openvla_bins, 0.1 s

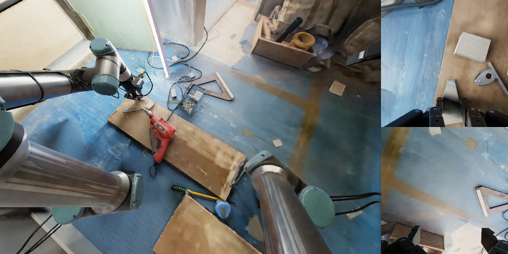R 453 -167 300, -2 -15 99, -100 -5 -3, 87. L -312 -186 704, 1 33 95, -36 88 -30, 30. Camera 646, -1 -33 -95

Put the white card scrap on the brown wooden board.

128 128 128 128 128 128 255 128 128 128 128 128 128 139
